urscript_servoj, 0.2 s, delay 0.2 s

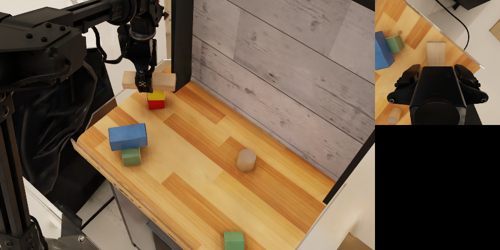R joints 22 23 7 2 61 -106, 330 143 84, 0 0 -100, 80 60 0, 51. Camera 33 -195 597, 42 36 -83, 65 -76 0
servoj([0.3907, 0.4095, 0.1155, 0.0424, 1.0666, -1.8441])
rq_move(4)

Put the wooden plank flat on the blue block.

servoj([0.3890, 0.4336, 0.1218, 0.0418, 1.0427, -1.8461])
rq_move(232)
